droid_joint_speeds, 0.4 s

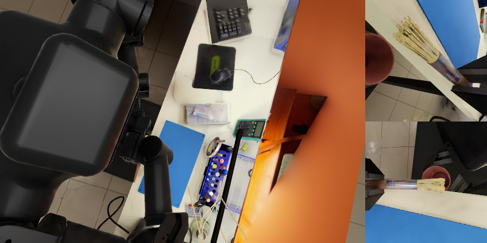R joints -55 -10 120 -108 -118 70 -71, 69 -71 35, 2 -18 -98, 99 11 0, 13. L joints 22 23 -56 -62 -6 -29 11, 59 -7 -82, 49 -71 -50, -82 -57 0, 53. Camera 237 -18 952, -6 16 -99, 94 33 0

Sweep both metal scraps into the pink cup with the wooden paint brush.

[-0.02, 0.00, 0.00, -0.02, -0.05, -0.01, -0.03, 1.00, 0.00, 0.00, 0.00, 0.00, 0.00, 0.00, 0.00, 0.64]
